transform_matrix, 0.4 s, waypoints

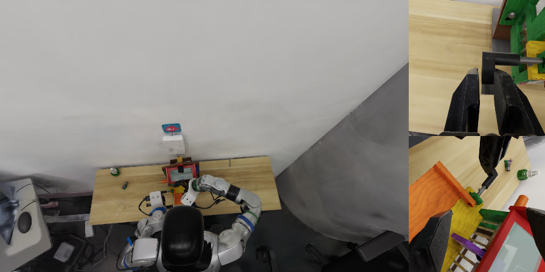R 236 53 202, -1 73 -69, 43 62 65, 64. L 217 143 143, 69 11 -72, 15 -99 0, 11. Camera 30 -40 1205, 43 -2 -90, -1 -100 2
right matrix: -0.904 0.426 -0.014 0.236 0.283 0.625 0.728 0.053 0.319 0.654 -0.686 0.202; gripper: 0.064
left matrix: 0.711 0.151 0.687 0.217 0.107 -0.989 0.106 0.143 0.695 -0.002 -0.719 0.143; gripper: 0.011

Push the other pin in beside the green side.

right matrix: -0.904 0.427 -0.013 0.237 0.284 0.624 0.727 0.053 0.319 0.654 -0.686 0.201
left matrix: 0.710 0.152 0.687 0.219 0.106 -0.988 0.110 0.138 0.696 -0.005 -0.718 0.145; gripper: 0.000
